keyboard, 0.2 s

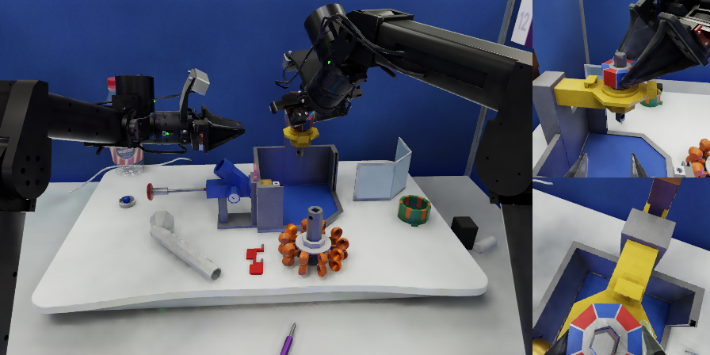R 67 275 722, -29 71 64, 91 0 41, 40. L -54 286 709, 98 8 20, 21 0 -98, 28. Camera 465, 0 48 88, 100 0 0

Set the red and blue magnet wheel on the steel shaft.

R> x40
